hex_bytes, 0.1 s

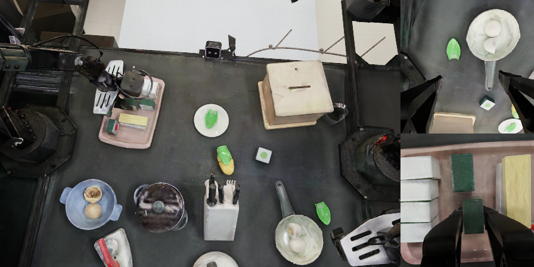R -183 724 302, 39 92 -7, -18 1 -98, 20. L 312 571 -30, 2 100 -1, -95 1 -32, 70. Camera 748, 2 96 29, 100 -2 0

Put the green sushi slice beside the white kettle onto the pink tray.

7FF8028088047F77FE8D08008008008008008000AF
